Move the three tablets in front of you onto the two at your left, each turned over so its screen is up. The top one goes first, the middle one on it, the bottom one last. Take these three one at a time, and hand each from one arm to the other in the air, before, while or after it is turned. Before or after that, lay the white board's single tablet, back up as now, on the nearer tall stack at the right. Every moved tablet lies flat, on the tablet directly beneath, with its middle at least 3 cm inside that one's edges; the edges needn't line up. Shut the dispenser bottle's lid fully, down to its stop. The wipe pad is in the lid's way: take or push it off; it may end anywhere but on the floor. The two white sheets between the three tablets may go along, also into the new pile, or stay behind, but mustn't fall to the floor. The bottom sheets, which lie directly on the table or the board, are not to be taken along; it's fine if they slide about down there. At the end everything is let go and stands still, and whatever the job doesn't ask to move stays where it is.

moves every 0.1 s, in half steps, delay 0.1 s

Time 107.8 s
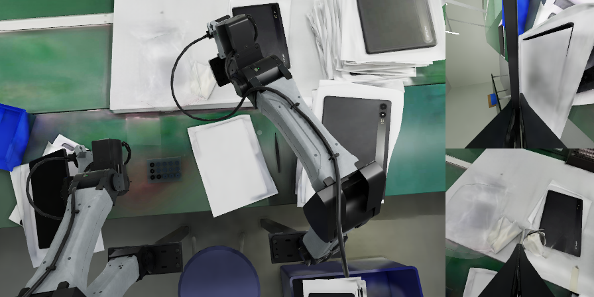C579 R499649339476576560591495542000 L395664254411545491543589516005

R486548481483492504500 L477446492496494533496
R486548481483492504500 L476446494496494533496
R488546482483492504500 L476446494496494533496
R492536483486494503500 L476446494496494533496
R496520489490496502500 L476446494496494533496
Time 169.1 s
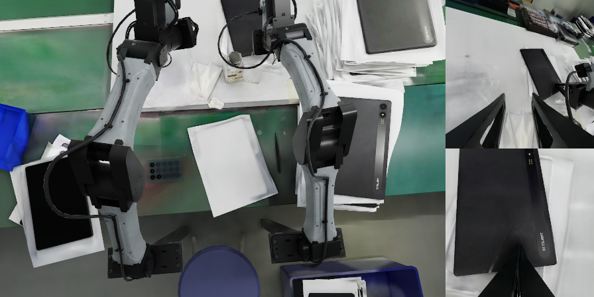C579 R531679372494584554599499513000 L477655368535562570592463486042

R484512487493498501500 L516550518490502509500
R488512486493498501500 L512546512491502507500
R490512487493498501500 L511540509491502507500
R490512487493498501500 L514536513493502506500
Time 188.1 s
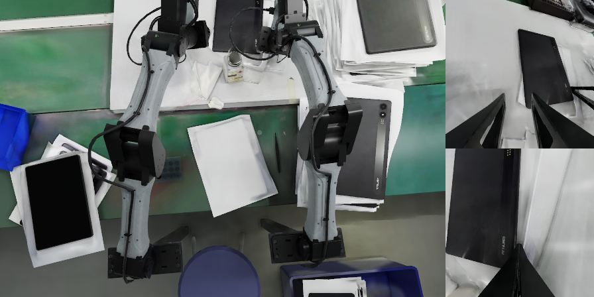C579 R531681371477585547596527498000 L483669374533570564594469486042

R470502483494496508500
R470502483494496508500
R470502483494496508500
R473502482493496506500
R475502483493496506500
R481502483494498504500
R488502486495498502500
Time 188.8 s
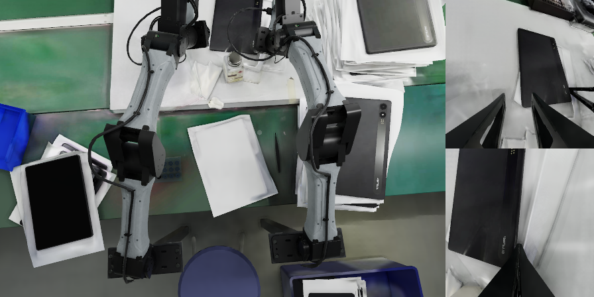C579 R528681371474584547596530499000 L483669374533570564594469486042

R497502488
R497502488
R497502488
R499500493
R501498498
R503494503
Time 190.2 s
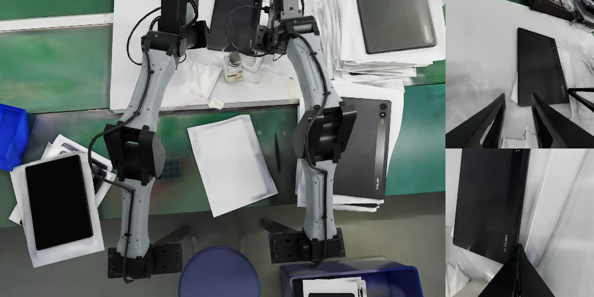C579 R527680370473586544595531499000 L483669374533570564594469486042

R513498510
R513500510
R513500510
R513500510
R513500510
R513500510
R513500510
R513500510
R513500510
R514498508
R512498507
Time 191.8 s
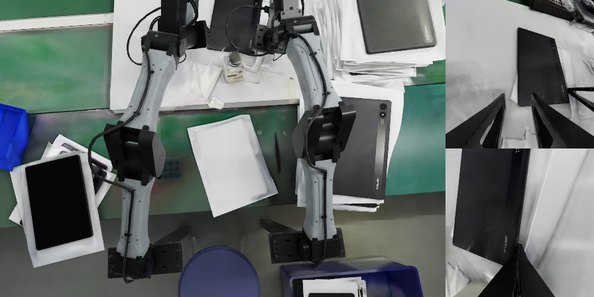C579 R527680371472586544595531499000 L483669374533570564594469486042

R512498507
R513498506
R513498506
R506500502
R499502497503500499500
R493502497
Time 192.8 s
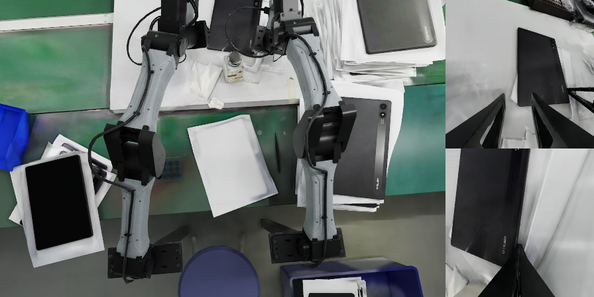C579 R527681371472585544595531499000 L483669374533570564594469486042

R475496492
R471496492
R469496491501494498500
R469496491501494498500
R469496491501494498500
R472496490
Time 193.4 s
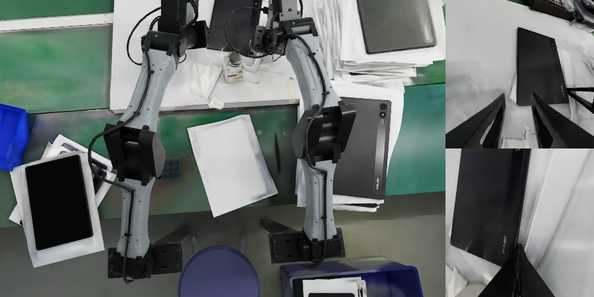C579 R526681371472585544595531500000 L483669374533570564594469486042

R475498492
R478498490
R480498491
R482498490
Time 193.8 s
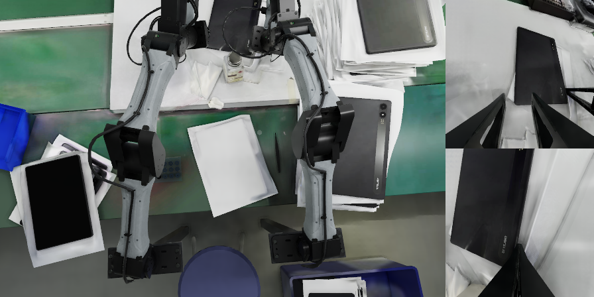C579 R525681371472585544595531501000 L483669374533570564594469486042

R482498490
R484498491
R484498491
R486498492
R486498492
R486498492
R486498492
R488498493
R488498493
R488498493
R488498493
R488498493
R488498493
R488498493
R488498493
R488498493
R488498493
R490498493
R490498493
R490498493
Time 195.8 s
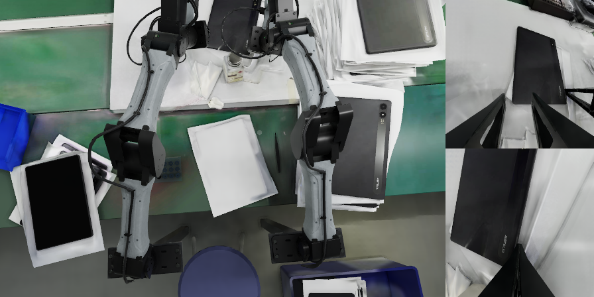C579 R524681370472585544595531501000 L483669374533570564594469486042

R491498492
R492498492
R494498493 L503516503502504505500
R496498494 L505534509502508510500
R496498494 L505534509502508510500
R498498495 L506540511502508510500
R501498494 L503544508502508510500
R501498494 L500544504500506509500
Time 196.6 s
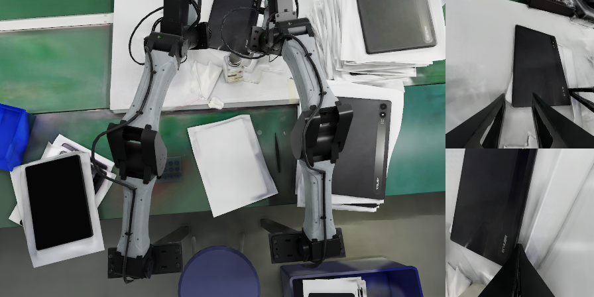C579 R524681370472585544595531501000 L484672375533569564594472481042

R499498493 L497548501497504507500
R501498494 L497552497495502507500
R499498493 L496556494493502506500
R499498493 L495562491491500505500
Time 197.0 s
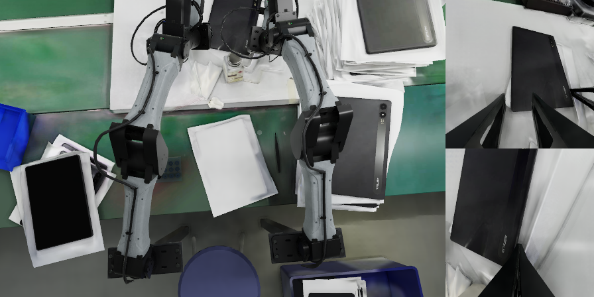C579 R524681370472585544595531501000 L485672376533568566594474479042

R501498494 L492560488489500504500
R501498494 L489564484488498503500
R501498494 L487568479485498504500
R499498493 L484568476482498505500
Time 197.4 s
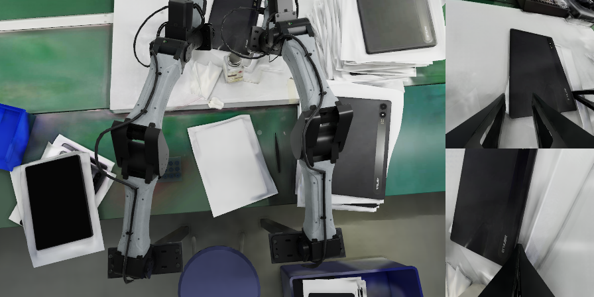C579 R524681370472585544595531501000 L487674378534565568594475476042

R501498494 L482562475481498505500
R499498493 L481558474481496505500
R501498494 L480560472478496506500
R501498494 L480558472478496506500
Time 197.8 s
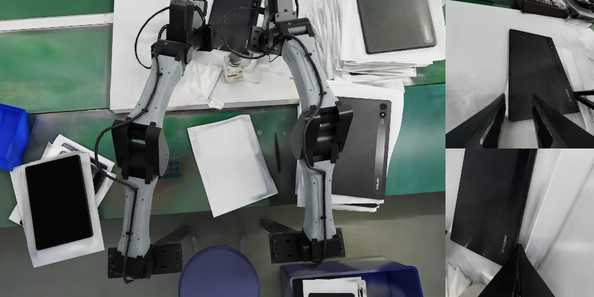C579 R524681370472585544595531501000 L487675378535564569594475476042

R501498494 L480558472478496506500
R501498494 L480558472478496506500
R501498494 L480558472478496506500
R501498494 L480558472478496506500
R501498494 L480558472478496506500
R499498493 L480558472478496506500
R499498493 L480558470478496506500
R501498494 L480558470478496506500
R501498494 L480558470476496505500
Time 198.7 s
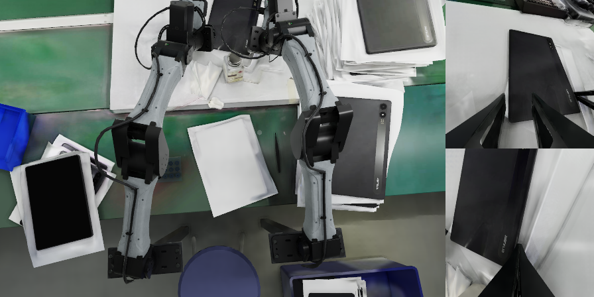C579 R524681370472585544595531501000 L487675378535563569594475475042

R501498494 L480558470476496505500
R501498494 L480556470476496505500
R499498493 L480556472476496505500
R501498494 L480556472476496505500
R500498496 L480556472478496506500
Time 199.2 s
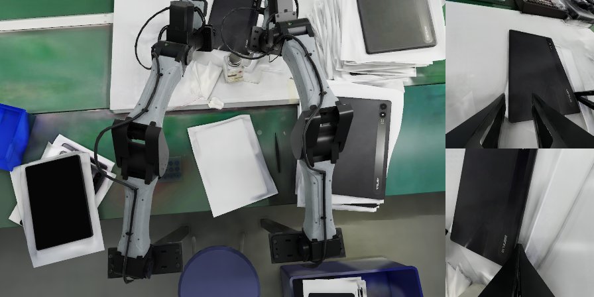C579 R524681370472585544595531501000 L487675378535563569594475475042

R501498494 L480554472478496506500
R500498496 L480554472478496506500
R501498494 L480556472476496505500
R501498494 L480556472476496505500
R501498494 L480556472478496506500
R501498494 L480554472478496506500
R501498494 L480554472478496506500
R501498494 L481538474484496513460
R500498496 L484520478489494519460
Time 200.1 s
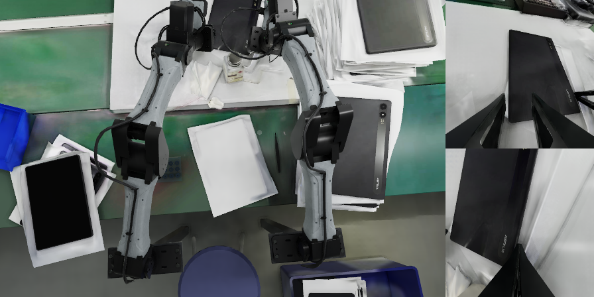C579 R524681370472585545595531502000 L487676378534564569594476476020

R500498496 L486496483498494525481
R500498496 L492466492507496529500
R500498496 L489456500511496535500
R498498495 L483456499510494542500
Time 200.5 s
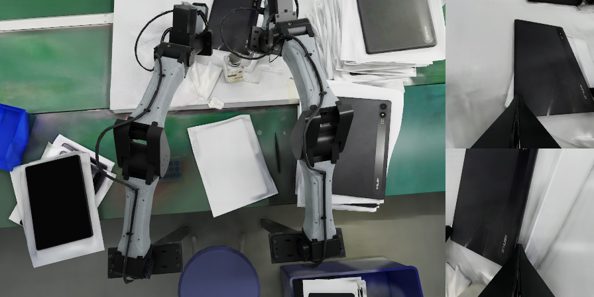C579 R524681370472585545595531502000 L485679377526568568597485478000

R501498494 L478458501509492545500
R500498496 L476460505510492548500
R500498496 L474466509510490548500
R500498496 L472488505507490549500
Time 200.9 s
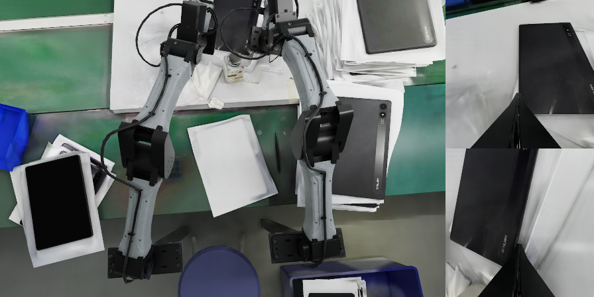C579 R524681370472585545595530502000 L483672377508568573598508481000

R500498496 L470512500502490551500
R500498496 L468520497499488552500
R500498496 L474520500500490541500
R500498496 L480520500501494529500
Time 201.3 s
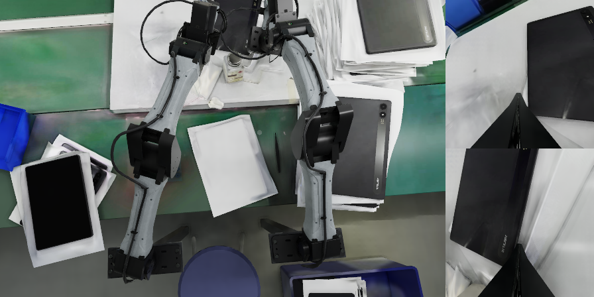C579 R524681370472585545595530502000 L480675378490567574594530485000

R500498496 L485522500501496518500
R500498496 L488524502502496510500
R500498496 L494514504502498505500
L498504506506498502500
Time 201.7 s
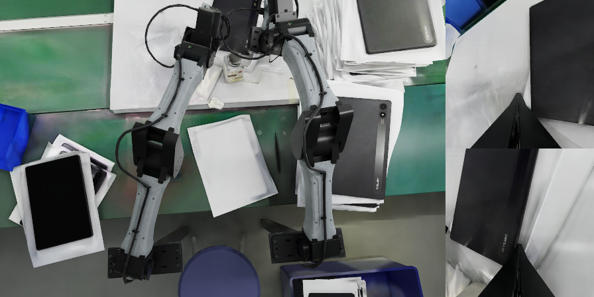C579 R524681370472585544595530502000 L479680377485568572592536485000

L499498508506498501500
L499502506506498502500
L498506504
L498512504
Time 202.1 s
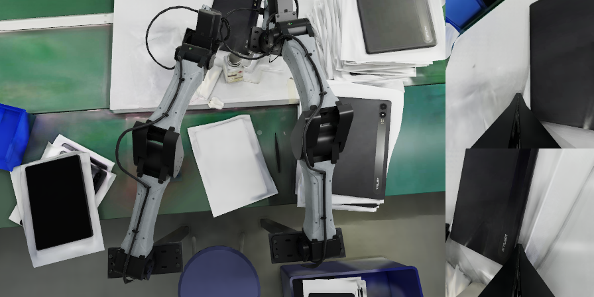C579 R523681370472585544595530502000 L479680377485567573592536486000

L499516502
L499516497
L499514497
L499514493
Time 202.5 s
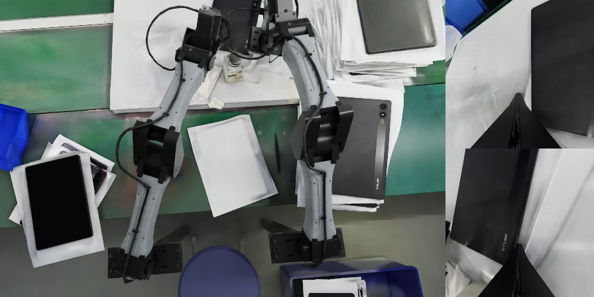C579 R523681370472585544595530502000 L479680379484565575592537488000

L498516490
L500516491
L498516490
L498516490495500502500
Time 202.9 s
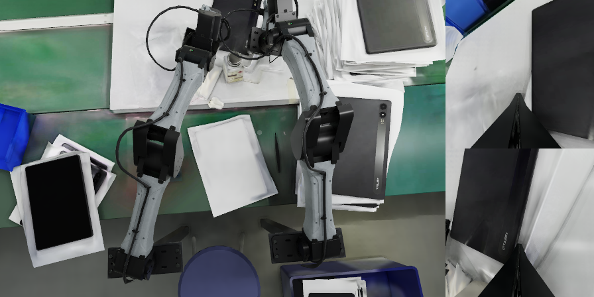C579 R523681369472586543595530502000 L479680379484564575592537488000

L498516488495500502500
L498516488493500501500
L497516486490502502500
L498516484490502502500
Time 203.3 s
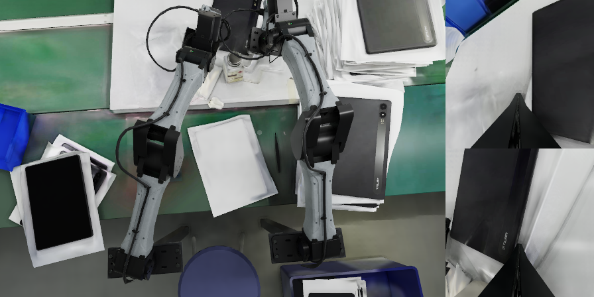C579 R523681369472586543595530502000 L479680379484563576592537489000

L498516484490502502500
L498516484490502502500
L498516484490502502500
L498516484488502502500
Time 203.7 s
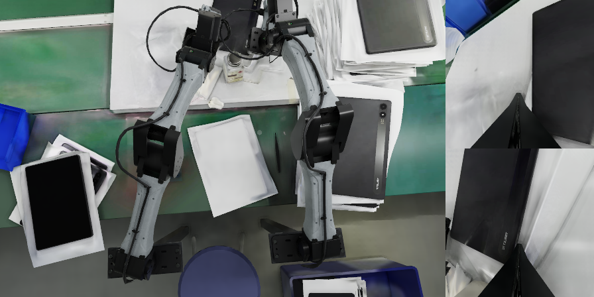C579 R523681369472586543595530502000 L479680380484562577592537489000

L498516484488502502500
L498516484488502502500
L498516484488502503500
L498516484488502503500
L498516484490502502500
L500516485490502502500
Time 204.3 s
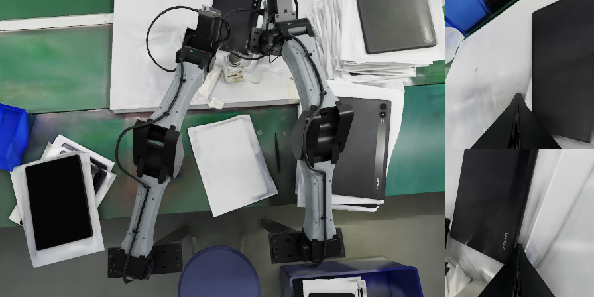C579 R523681369472586543595530502000 L479680379484563576592537489000

L499516487490502502500
L499516487490502502500
L499516487490502502500
L499516487490500502500
R501502503 L505516485488502497500
R501506503 L510518482488502493500
R506510502 L516520483488502488500
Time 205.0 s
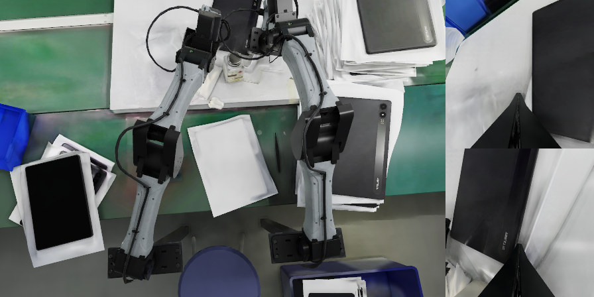C579 R523681369472586543595530502000 L479680379484563576592537489000

R511512505 L521522483487502484500
R515512505 L528522481485502478500
R519512506 L533522479484504476500
R525512507 L535522480484504476500
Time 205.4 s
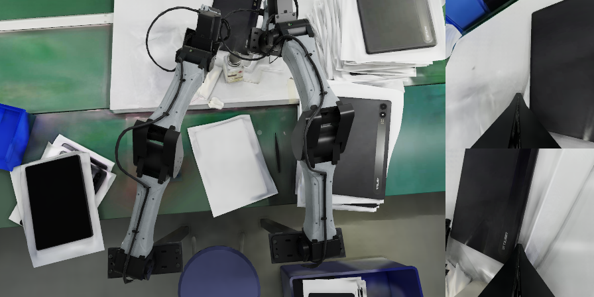C579 R523681369472585544595530502000 L480680379487565575594531489000

R527512507 L538522484487504475500
R527512507 L542520483487504475500
R532512507 L546522485488504473500
R530512506 L541524485490506478500
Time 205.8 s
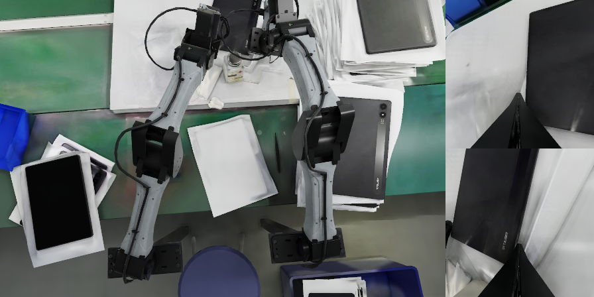C579 R524681369471585544595531503000 L481680378492567573596524489000

R530512506 L540526487489506480500
R527512507 L542528488490506478500
R525512507 L545526487490508478500
R527512507 L544526489492508479500
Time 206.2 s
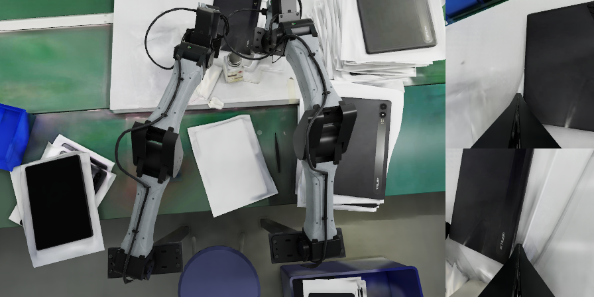C579 R525681369471585544595531503000 L483680377495569572598518490000

R525512508 L542526488490508483500
R523510508 L540526487491508485500
R518510508 L540526489492508488500
R518510508 L537526490494508489500
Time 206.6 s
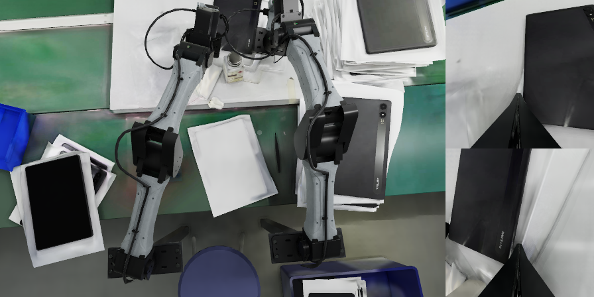C579 R527681369472585543595530502000 L484680377497569572598514490000

R518510508 L535526489493508491500
R518510508 L535526489493508491500
R518510508 L535526489493508491500
R518510508 L535526489493508491500
R518510508 L535526489493508491500
R518510508 L533526490493508491500
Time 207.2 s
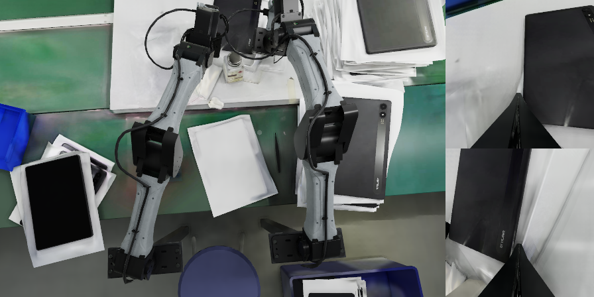C579 R527681369471586543595530503000 L484680377498570572599513490000

R518510508 L530524491494508493500
R518510508 L526524491495506496500
R516510509 L524524491494506498500
R510510507 L521524492494506498500
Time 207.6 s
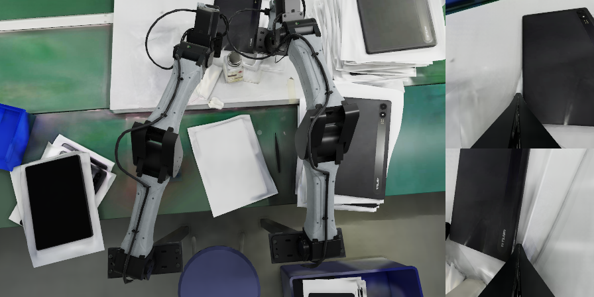C579 R528681370472585543595530502000 L485680377501570572599510489000

R502510505 L519524491494506499500
R496510505 L519524491496504500500
R496510505 L519522491496504500500
R496510505 L517522490496504500500
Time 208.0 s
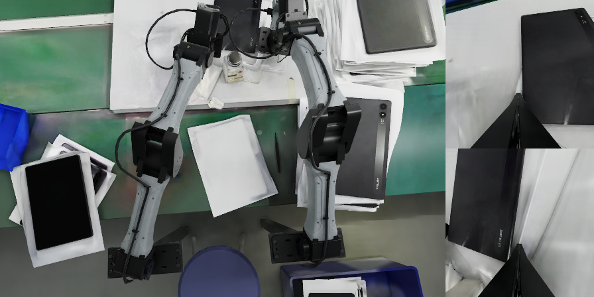C579 R529681370472585544595530502000 L486680377502570572599509488000

R496510505 L517524492496504500500
R496510505 L515524491496504500500
R496510505 L515522491495504502500
R496510505 L513522490495502502500
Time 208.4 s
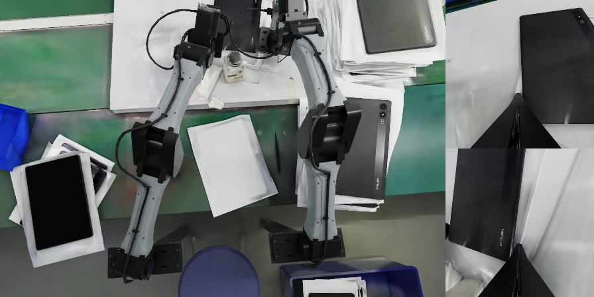C579 R529681370472585544595530502000 L486680377503570572599509488000

R496510505 L512522492495502502500
R496510505 L512522492495502502500
R497510503 L512522492495502502500
R497512501 L511522490495502502500
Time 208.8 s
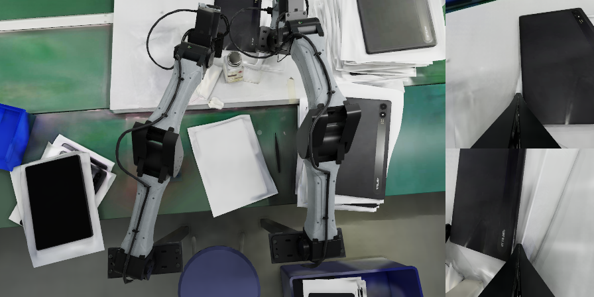C579 R529681370472585544595530503000 L486680377503570572599509488000

R498508499 L511522490495502502500
R498508499 L511520490495502502500
R498508499 L511520490495502502500
R498508499 L505498489495502502500
R498508499 L497476488495502502500
R496508498 L490464487493502497500
R498508499 L484452491495500491500
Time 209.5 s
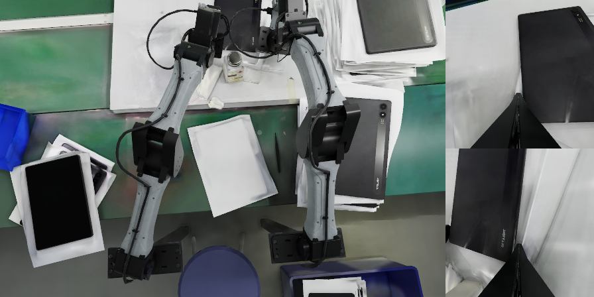C579 R529681370471585544595531503000 L487680376504571570599508487000

R498508499 L487450494496498479520
R498508499 L488450497496494470520
R496508498 L503446499498492460537
R498508499 L526440496498494455523
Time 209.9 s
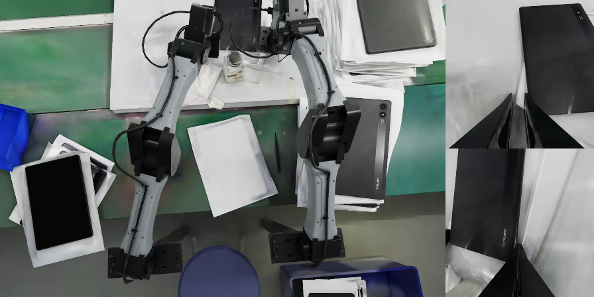C579 R530681371472585544595530502000 L485681375509575566599498488025

R496508498 L532444496500498459512
R488508497 L534450497502500464500
R485508495 L533460499503502473500
R485508495 L533470499504504480500
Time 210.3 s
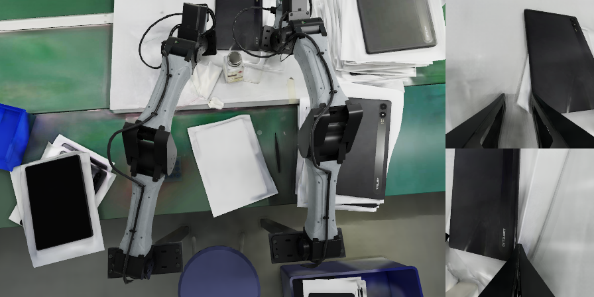C579 R532681371473585545596530501000 L486680375518574564598482492042

R483508495 L522480501507502490500
R483508495 L499488506506498496500
R485508495 L482490505504494502500
R485508495 L479496504501494503500
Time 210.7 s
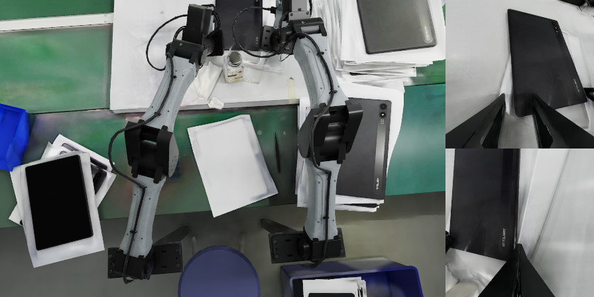C579 R532681371473585545596530501000 L493679374528571564596474488042

R485508495 L477502503502492505500
R483508495 L475504502502492505500
R483508495 L473510501499492506500
R485508495 L472516499497492507500
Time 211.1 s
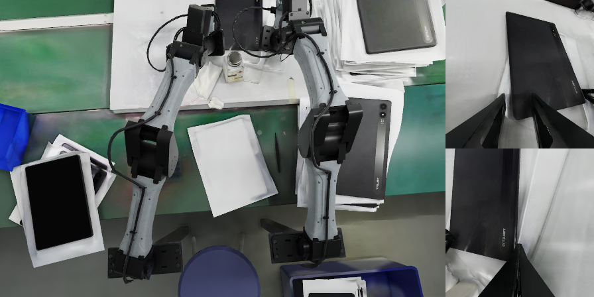C579 R532681371473585545596530501000 L494679375529570566595473487042

R485508495 L471518496497492507500
R485508495 L471518496497492507500
R485508495 L470518494494492508500
R485508495 L470518494492492509500
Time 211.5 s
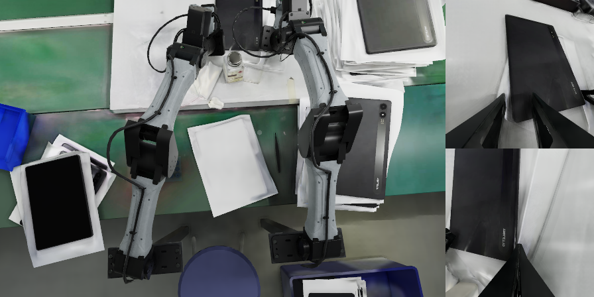C579 R532681371473585545596530501000 L494679375529568567595473486042

R485508495 L468518493492492509500
R485508495 L468518493492492509500
R486508496 L468518493492492509500
R491508496 L468518493492492509500
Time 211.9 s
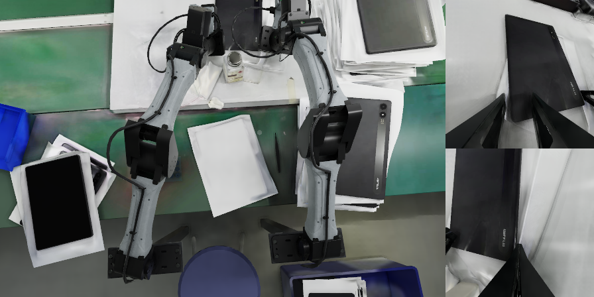C579 R531681371473585545595530502000 L494679375529568567595473486042

R495508496 L468518493492492509500
R497508497 L468518493492492509500
R497508497 L468518493492492509500
R497508497 L470516494494492508500
R497508497 L475514493494494508500
R499508497 L479514493494494508500
R499508497 L479516493492494508500
R499508497 L479514493492494508500
R499508497 L479514493493494506500
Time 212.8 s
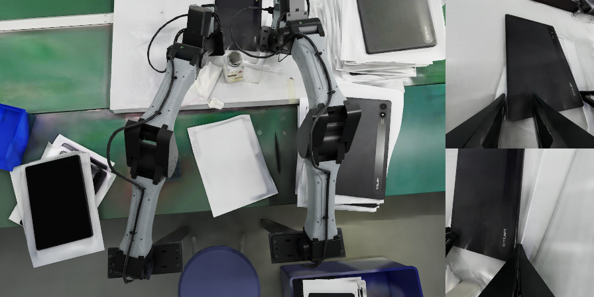C579 R530681371472585545595530502000 L494679375529569567595473487042

R499508497 L480514496495496507500
R499508497 L482514497496496505500
R499508497 L482514497496496505500
R499508497 L482514497496496505500
R499508497 L482514497496496505500
R488518497 L493514495496494500500
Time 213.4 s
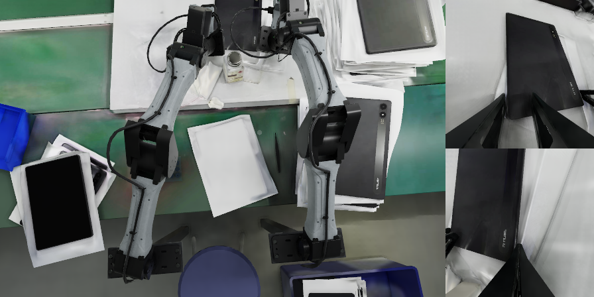C579 R530681371472585545595530503000 L494679375528569567595473487042

R477526499 L507512494495494496500
R468530499 L517510492495494491500
R461534499 L525508493496494489500
R460534498 L534508491496496485500
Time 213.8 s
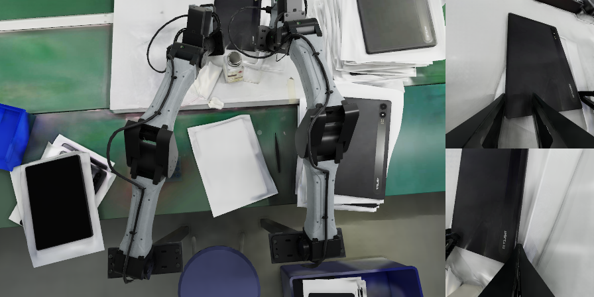C579 R528681372472584546595530503000 L493679375527569567596472490042

R455534494493500501500 L549506488495500482500
R454534491493498501500 L551498487493504475500
R451534487492498503500 L555488484492508468500
R452534486491496505500 L559478484491510461500
